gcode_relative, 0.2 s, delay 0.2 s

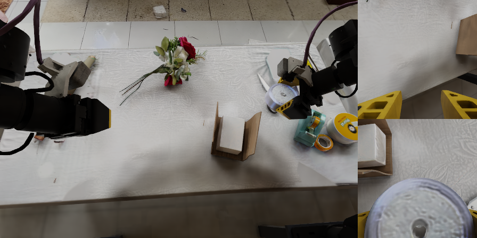R 354 -236 90, 13 55 -83, 95 -31 -6, 82. L 248 215 193, 22 -49 -84, -11 -87 48, 38. Camera 71 76 556, 44 -5 -90, -6 -100 3

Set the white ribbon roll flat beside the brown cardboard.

T1 G91 G1 X-23.9 Y1.3 Z0.2 A-0.1 B0.0 C1.7 S75.6
T2 G91 G1 X0.0 Y0.0 Z0.0 A0.0 B0.0 C0.0 S39.0
